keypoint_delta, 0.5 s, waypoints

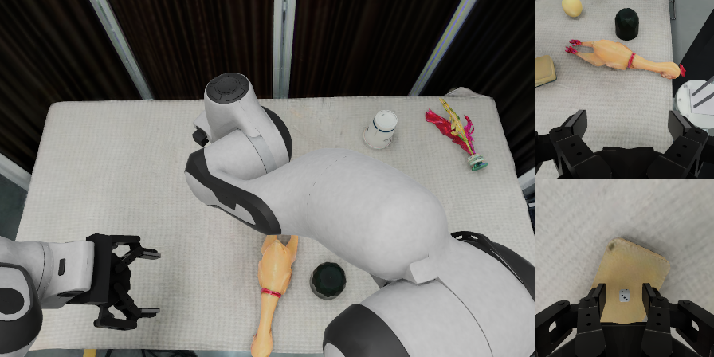R -65 836 374, 0 100 -1, 63 1 78, 40. L -197 687 101, 61 79 6, 9 0 -100, 85. Camera 886, 0 92 40, 100 0 0

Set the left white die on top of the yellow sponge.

R509421482497501496502501503 L499500501500499493502500503
